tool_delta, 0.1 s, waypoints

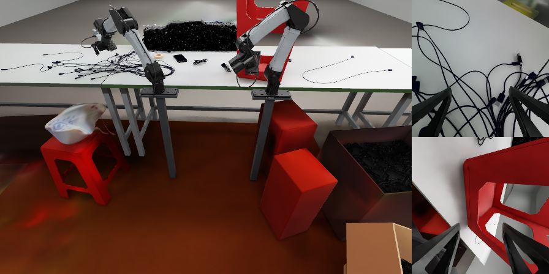R 266 477 1154, 32 56 76, 10 -82 56, 71. L -707 514 1500, -51 70 50, 70 0 72, 98. Camera 598, 0 65 76, 100 1 0

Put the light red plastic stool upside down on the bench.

R497494498505496508499 L500500500499499501500
